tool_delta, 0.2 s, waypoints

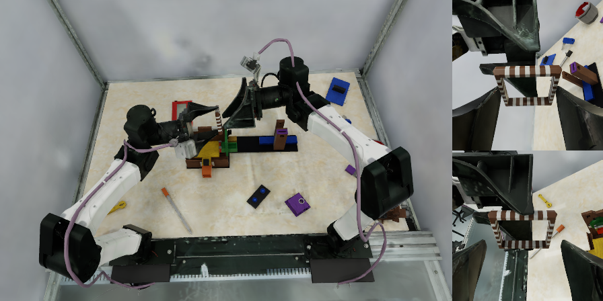R -23 621 470, -99 6 -11, -6 58 81, 87. L -53 625 463, 99 -3 13, 9 84 -54, 62. Camera 963, -3 86 51, 100 4 0

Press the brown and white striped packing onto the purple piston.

R504498512499502498501 L500501500501500500460
